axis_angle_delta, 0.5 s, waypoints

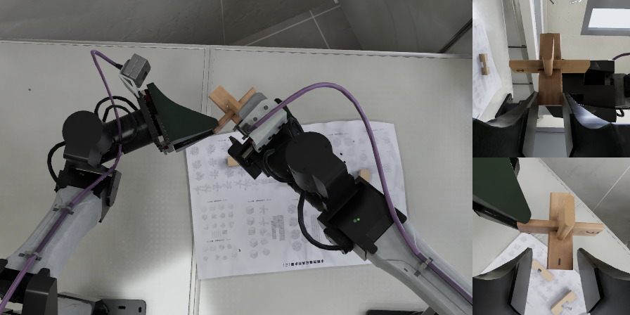R 329 33 234, 62 67 -40, 76 -65 9, 53. L 333 92 233, 43 -91 -1, 1 0 100, 27. Camera 146 42 1028, 17 1 -99, 4 -100 0

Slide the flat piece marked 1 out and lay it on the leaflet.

right position: 0.6 0.0 0.4; rotation: 0.06 -0.63 -0.77 1.9; gripper: 5.4
left position: 0.0 0.0 0.0; gripper: 0.0
